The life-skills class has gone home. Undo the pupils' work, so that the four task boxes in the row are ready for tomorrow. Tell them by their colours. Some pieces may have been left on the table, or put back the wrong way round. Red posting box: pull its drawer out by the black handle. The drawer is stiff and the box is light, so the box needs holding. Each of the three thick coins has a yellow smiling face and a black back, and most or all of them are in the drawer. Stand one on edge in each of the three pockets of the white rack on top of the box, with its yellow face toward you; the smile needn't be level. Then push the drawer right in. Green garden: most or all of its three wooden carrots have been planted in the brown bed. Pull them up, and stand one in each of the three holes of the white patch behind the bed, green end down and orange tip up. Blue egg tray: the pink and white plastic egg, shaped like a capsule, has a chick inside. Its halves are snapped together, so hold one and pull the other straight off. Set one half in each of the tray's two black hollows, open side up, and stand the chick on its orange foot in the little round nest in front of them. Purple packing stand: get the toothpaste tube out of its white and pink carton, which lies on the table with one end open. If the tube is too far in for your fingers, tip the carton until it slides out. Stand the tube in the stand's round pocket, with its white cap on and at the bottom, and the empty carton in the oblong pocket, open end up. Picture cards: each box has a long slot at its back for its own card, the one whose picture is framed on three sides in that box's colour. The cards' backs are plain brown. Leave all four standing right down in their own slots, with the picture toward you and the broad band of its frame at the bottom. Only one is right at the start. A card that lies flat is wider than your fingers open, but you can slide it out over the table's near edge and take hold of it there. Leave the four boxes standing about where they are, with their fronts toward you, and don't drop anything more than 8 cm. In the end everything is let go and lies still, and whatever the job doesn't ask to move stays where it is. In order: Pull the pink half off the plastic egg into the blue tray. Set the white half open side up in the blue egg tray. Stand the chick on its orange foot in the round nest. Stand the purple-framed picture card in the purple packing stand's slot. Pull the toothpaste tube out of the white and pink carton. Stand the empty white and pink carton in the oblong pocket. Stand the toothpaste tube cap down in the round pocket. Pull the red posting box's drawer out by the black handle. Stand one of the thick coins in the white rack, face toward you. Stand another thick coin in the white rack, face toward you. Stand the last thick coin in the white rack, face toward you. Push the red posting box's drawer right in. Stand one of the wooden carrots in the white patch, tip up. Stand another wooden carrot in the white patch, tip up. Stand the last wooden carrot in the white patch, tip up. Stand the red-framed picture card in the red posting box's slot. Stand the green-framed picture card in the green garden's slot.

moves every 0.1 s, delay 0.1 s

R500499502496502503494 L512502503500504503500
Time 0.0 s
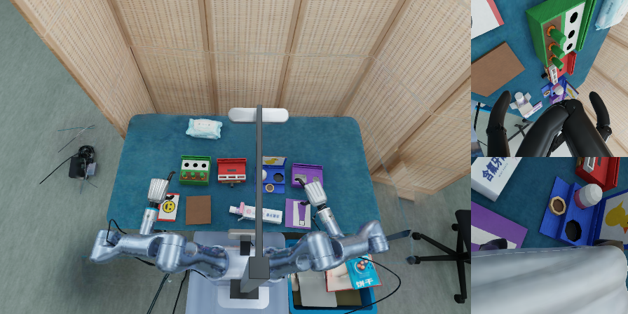C562 R576803366440575529476449583105e622737297 L427792368567562540509439579102e392732293

R500498504492503505494 L524504506501507506500
R500496507491504507494 L534505508501510508500
R500496507490504507500 L536506508500511508500
R500497506490504506500 L533505508500510507500
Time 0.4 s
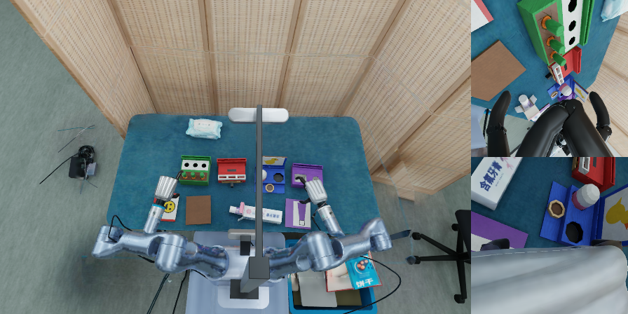C562 R576802367435572523484457589098e623733298 L436793371565568535523440576102e393732297

R500496507490504507496 L533505507501510507493
R500496507490505508495 L535506508501511508493
R500496506491504506500 L534505507500510508500
R500496506490504506500 L533505507500510508500
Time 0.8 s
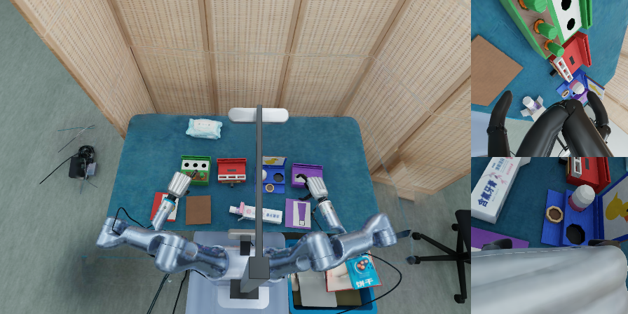C562 R576801370428568517495470595093e624726301 L451795374560576526542443570097e395732305

R500496507490504507500 L534505509501511508500
R500496506491504507500 L532505509501510507500
R500497506490504507491 L533505508501510507495
R500496507489504507491 L534505509501510508495
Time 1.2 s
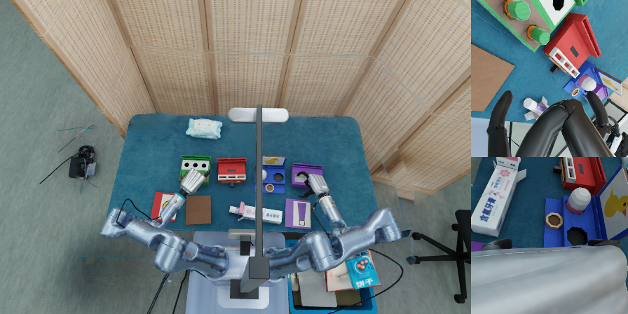C562 R576800372423562513502483598090e624720303 L463797377555581519557447563096e398732312

R500496507490504506500 L533504508501510508500
R499496506491504506500 L533504508501510508500
R499497506490504507500 L535505509501510508500
R499497506490504507500 L533504508500509508500
